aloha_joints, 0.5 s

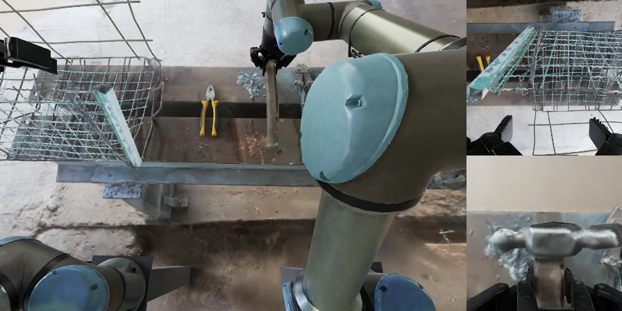R joints 96 -58 87 -119 -90 187, 650 -101 81, 1 0 -100, 0 -100 0, 35. L joints 71 -126 113 -103 -83 -15, 372 357 413, 45 -1 -89, 2 100 0, 88. Camera 73 -2 763, 38 2 -93, 2 -100 -1
[1.246, -2.207, 1.974, -1.805, -1.447, -0.263, 1.00, 1.676, -1.010, 1.515, -2.085, -1.568, 3.257, 0.40]

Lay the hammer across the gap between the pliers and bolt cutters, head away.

[1.246, -2.207, 1.974, -1.805, -1.447, -0.263, 1.00, 1.677, -0.928, 1.568, -2.221, -1.568, 3.256, 0.00]
